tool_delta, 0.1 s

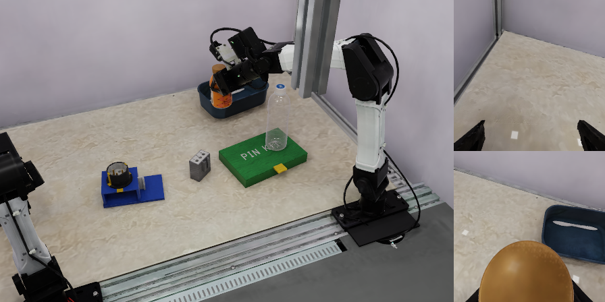R -21 716 1159, -54 63 56, 72 0 70, 60. L -563 827 882, -32 40 86, 87 -24 44, 94. Camera 909, 0 64 77, 100 1 0

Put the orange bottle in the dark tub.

R520515531507502496494 L500500500500500500500
